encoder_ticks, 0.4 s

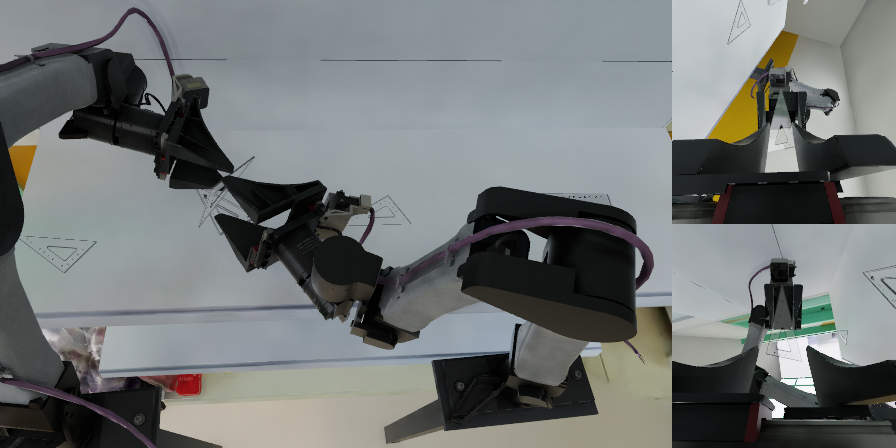R joints 68 105 31 76 35 105, 234 77 178, 84 54 4, -12 25 -96, 77. L joints -11 116 84 -69 76 1, 282 89 173, -23 -95 -23, 13 -27 96, 35. Camera -82 3 713, 45 -9 -89, -10 -99 5
2819,3239,2405,2912,2447,3240,77,1927,3367,3005,1258,2918,2056,35

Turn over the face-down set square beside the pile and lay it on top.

2811,3254,2431,2901,2439,3241,69,1927,3367,3005,1258,2918,2056,30
